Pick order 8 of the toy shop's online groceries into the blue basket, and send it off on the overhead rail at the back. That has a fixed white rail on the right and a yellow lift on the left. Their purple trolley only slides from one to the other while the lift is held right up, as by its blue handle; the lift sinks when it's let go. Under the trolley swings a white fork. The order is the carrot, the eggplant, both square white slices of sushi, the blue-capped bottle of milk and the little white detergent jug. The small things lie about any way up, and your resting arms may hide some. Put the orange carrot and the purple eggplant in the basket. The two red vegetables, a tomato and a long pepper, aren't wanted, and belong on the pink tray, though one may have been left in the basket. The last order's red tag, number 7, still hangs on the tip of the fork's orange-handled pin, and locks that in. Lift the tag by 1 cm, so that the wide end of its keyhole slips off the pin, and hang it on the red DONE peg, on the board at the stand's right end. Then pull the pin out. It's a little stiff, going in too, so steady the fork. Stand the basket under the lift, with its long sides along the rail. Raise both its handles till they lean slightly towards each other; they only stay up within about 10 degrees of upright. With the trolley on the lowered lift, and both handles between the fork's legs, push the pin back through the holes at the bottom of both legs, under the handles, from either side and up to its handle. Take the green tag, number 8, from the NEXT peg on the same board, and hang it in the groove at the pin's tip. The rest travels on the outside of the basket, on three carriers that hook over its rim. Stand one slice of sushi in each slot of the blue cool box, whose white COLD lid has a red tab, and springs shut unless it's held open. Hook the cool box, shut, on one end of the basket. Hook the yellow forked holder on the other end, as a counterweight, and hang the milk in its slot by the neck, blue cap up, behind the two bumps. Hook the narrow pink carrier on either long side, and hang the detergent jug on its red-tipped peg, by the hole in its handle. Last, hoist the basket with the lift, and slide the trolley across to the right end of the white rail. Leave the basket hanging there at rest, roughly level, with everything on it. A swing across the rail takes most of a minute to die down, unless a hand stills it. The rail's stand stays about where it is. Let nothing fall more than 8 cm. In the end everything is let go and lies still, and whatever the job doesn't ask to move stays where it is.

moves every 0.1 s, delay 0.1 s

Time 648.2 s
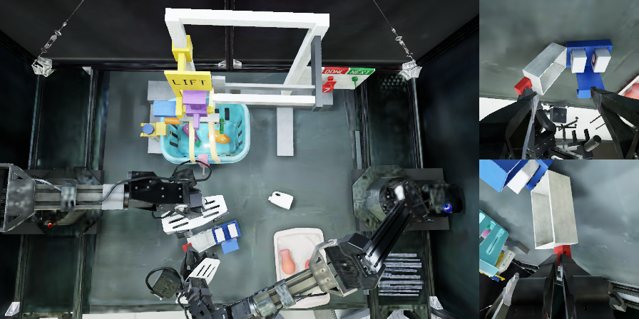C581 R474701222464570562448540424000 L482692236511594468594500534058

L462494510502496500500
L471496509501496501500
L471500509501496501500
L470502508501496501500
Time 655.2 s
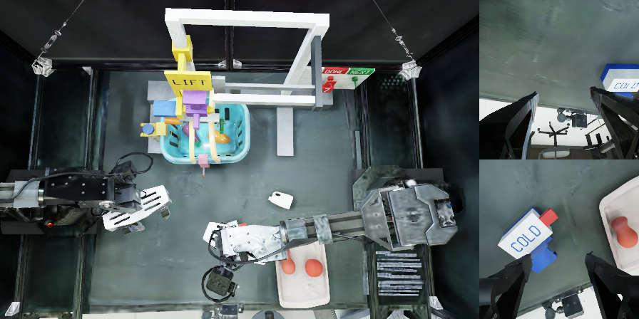C581 R508692228514597478594480473059 L453689241516595473590497542058

R491508493469482500500 L500506501
R492508492469482501500 L500506501
R491507493468484504500 L501505501
R490507493468484505500 L501505501
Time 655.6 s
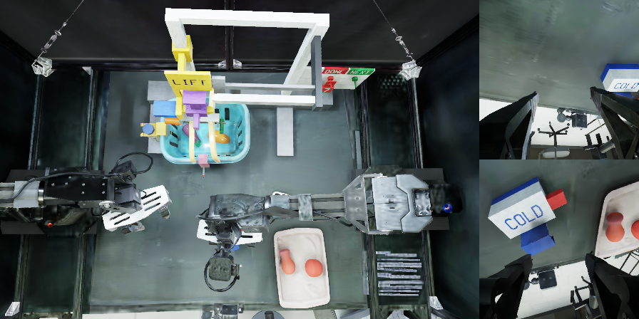C581 R506693226520584450598479504059 L453689241516595473590497542058

R489507494467486508500 L500506501
R489507494467487509500 L500506501
R490507495470490509500 L501505501
R490506495473491508500 L501505502
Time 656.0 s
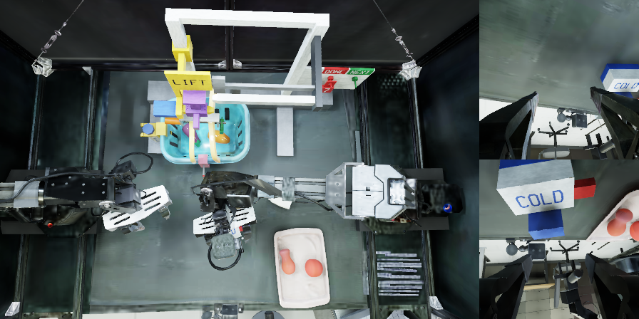C581 R503695225523564427596496527059 L453689241516595473590497542058

R494505495483495504500 L500506501
R496505497491498501500 L500506501
R497504497495500499500 L500506501
R498504497496500499500 L500506501
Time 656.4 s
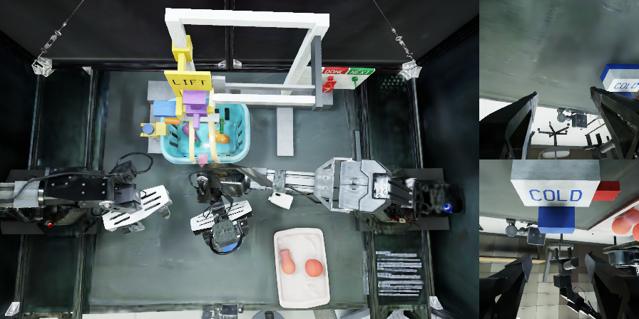C581 R501695224524556420595504531059 L453689241516595473590497542058

R498504498497500499500 L500506501
R498504498497500499500 L500506501
R499504497497500499500 L500506501
R499505498497500499500 L500506501
R499505498497500499500 L500506501
R499505498497501498500 L501505502
R499505497497500498500 L501506501
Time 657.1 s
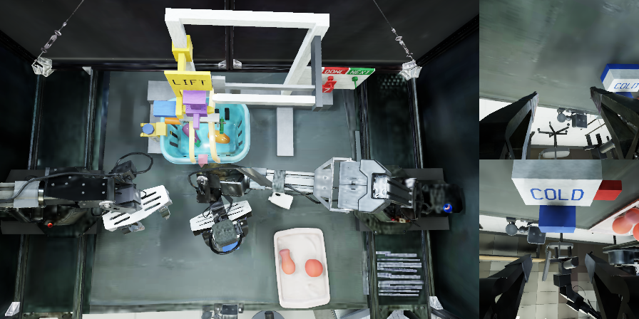C581 R501695224524555420595504531059 L453689241515595473591498542058

R499505498497501498500 L500504501
R498505498 L500503501
R499505498 L501502501
R498505498 L500503501
R499505497 L500503500
R499504498 L500503501
R499505497 L501502501
R499505498 L500503501
R499505498 L501503501
R499505498 L501502501
R498513498 L500503500
R498521497498500498500 L501502501
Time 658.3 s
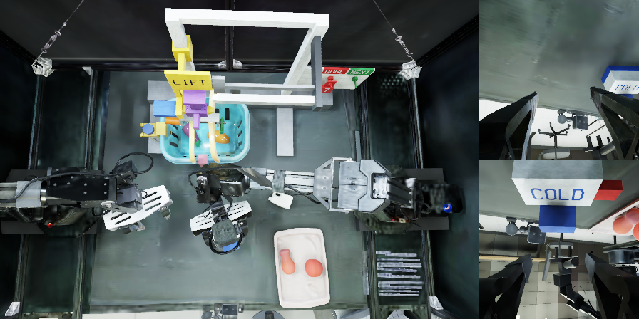C581 R501695224524555420595504531059 L453689241515595473590498543058

R499520497498500498500 L500503501
R499519497498499498500 L500503501
R499519497498500498500 L500503501
R499518496498500498500 L500503501
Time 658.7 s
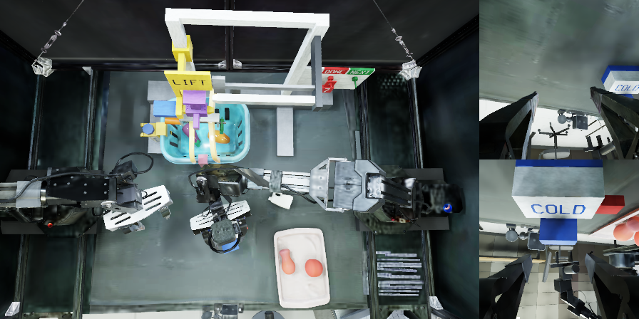C581 R501700224524555420595503531059 L453689241515595473590498543058

R499517496497500498500 L500503501
R500516495497499498500 L501502500
R501515494497499498500
R500513494
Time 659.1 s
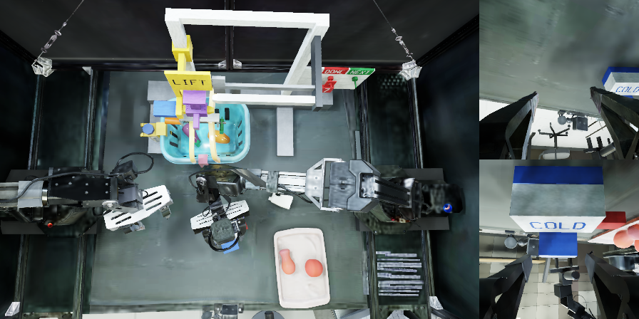C581 R501704224525555420595503531059 L453690241514595473590499543058

R500513493
R500513493
R501510493
R502508493
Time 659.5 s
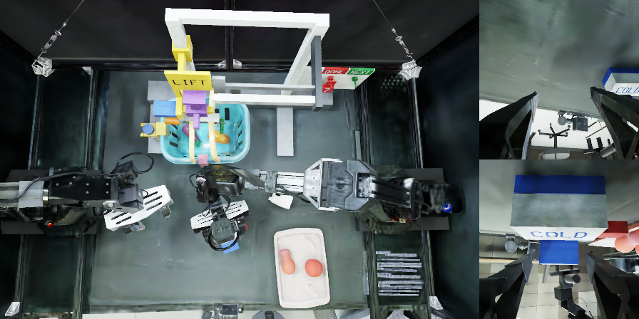C581 R500706224524555420595503531059 L453690241513595473590499543058

R502507493
R501507493
R502507493498500498500
R502507493498500498500
R502506493497499498500
R503506493497499498500
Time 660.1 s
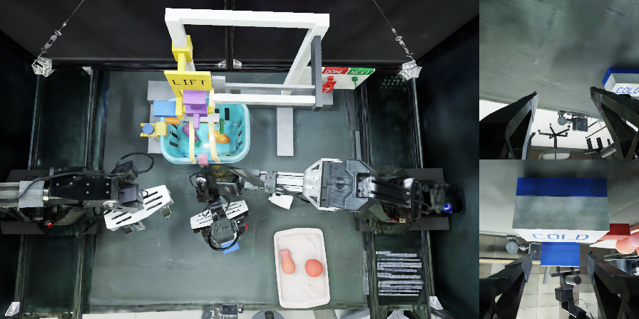C581 R500706224524556420595504531059 L453690241513595473590499543058

R503507494497499498500
R503506493497499498500
R503506493497499498500
R503506493497500498500
R502506494498500498500
R503506493497500498500
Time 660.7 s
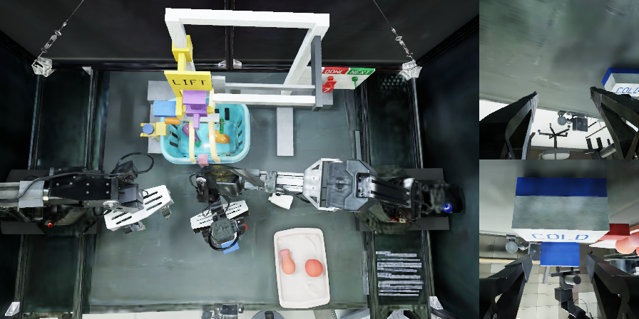C581 R500706224524556420595504531059 L453690241514595473590499543058

R503505493497499498500
R503506493498499498500
R504506492498500498500
R505507489497500498500
R505507489497499498500
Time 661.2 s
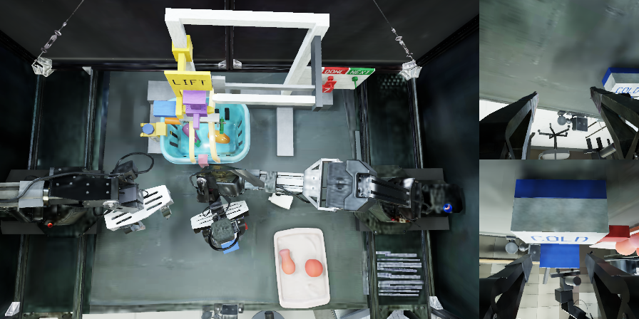C581 R501707224524556420595503531059 L453690241514595473590499543058

R503504491497499498500
R503503492497499498460
R502504494497500498460
R502504493497500498460
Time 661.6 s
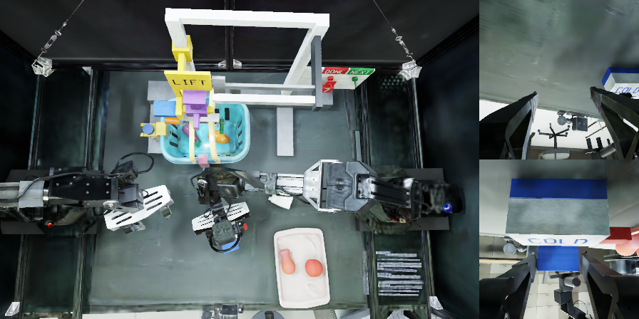C581 R501707223524555420595503531043 L453690241514595473590499543058

R502503494498500498460
R502503494498500498460
R502504494497499498460
R502503494
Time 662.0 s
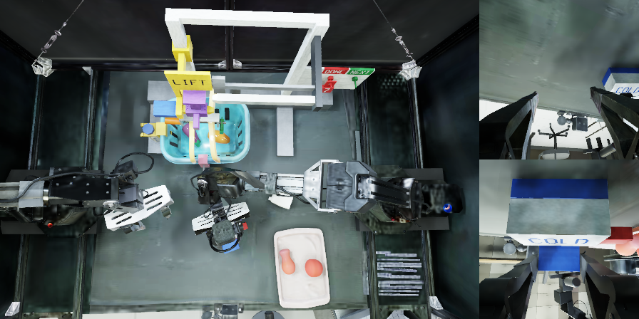C581 R501707223524555420595503531043 L453690241514595473590499543058

R502503493
R502504493
R501503494
R501503494
R501504493
R501503494
R501504494
R501504494
R501503494
R501503494
R501504494
R501504494
R501497494498500499490
R502489494
R508476499498507498490
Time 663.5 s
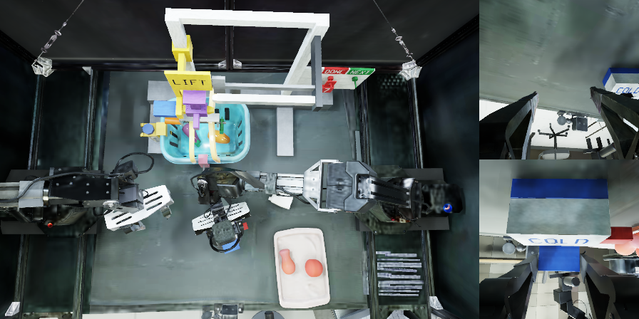C581 R501707223525555420595502531043 L453690241514595473590499543058

R514464503499513498490
R519465519500523498490
R521471536501530498490
R522482547501535497490
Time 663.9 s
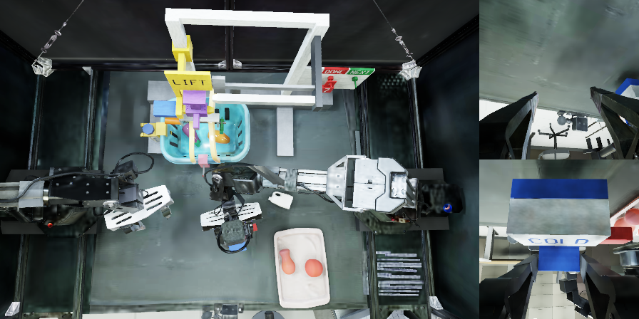C581 R508696229508557418599501511043 L453690241514595473590499543058

R522487550502536496490
R522491548502536496490 L515502500499496499500
R522492547501536496490 L531502498498493498500
R522492547501536497490 L543502497497490497500
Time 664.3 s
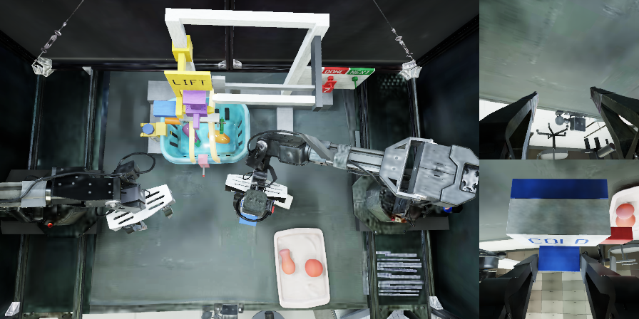C581 R515691247476562425595499468043 L457691241515595473589499546058

R522494548501536496490 L548502496497489497500
R519495550501535496490 L549503495497489497500
R516496551501535496490 L548503494497489497500
R512497552501535497490 L549501494497489497500
